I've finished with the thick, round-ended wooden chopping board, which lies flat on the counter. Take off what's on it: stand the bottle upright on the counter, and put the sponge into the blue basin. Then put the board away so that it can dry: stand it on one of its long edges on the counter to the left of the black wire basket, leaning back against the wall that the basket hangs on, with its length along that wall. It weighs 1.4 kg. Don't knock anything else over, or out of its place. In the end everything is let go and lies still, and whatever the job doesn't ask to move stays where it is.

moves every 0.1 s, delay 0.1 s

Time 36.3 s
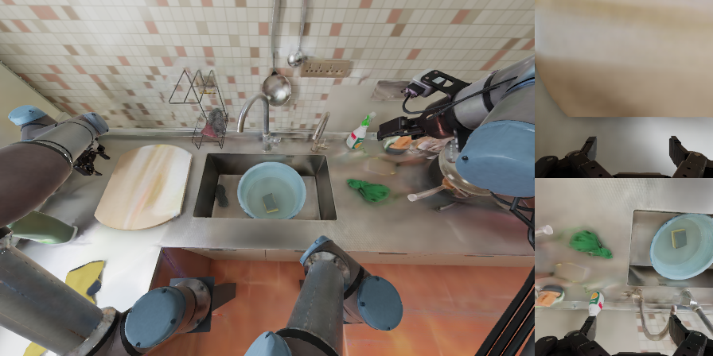C562 R583594335496588547400498496088 L308683364500600500504500400087

L498501501
hold
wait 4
L502506500
L503512501
L504517500
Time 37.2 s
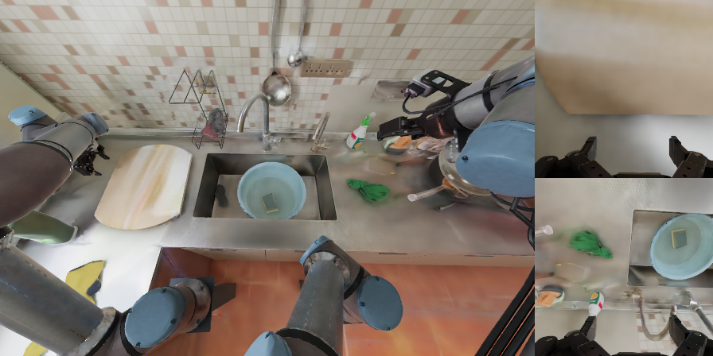C562 R583594335496588547400498496088 L307683365500600500504500400087

L505522500
L505524500
L505525500
L506525500
L507525500
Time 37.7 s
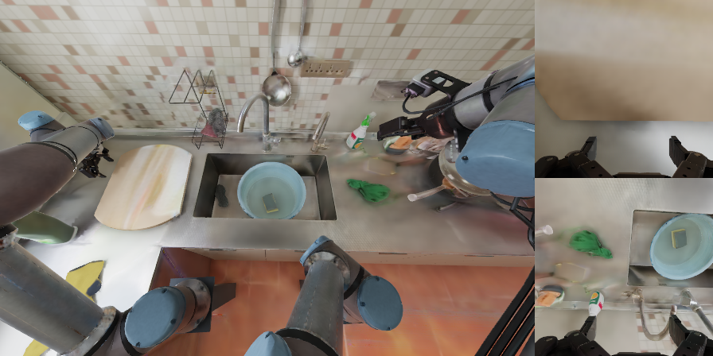C562 R583594335496588547400498496088 L308690365500600500504500400087

L507520500
L509516500
L511513499
L516509498
L519506496
